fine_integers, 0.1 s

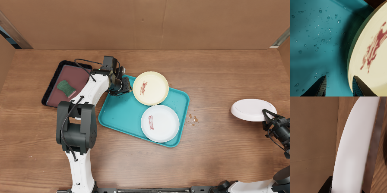R 316 -477 135, 91 26 -31, -30 -8 -95, 15. L 470 112 51, 18 -45 -87, 6 -88 47, 28. Camera 77 46 859, 40 -2 -91, -2 -100 1
31630,-47652,13468,-15772,12035,-8623,1524,47005,11183,5094,26500,1400,2180,2831

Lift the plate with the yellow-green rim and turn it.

31015,-47309,12369,-15711,12207,-8475,2911,47325,9048,3069,26456,1508,2019,2828
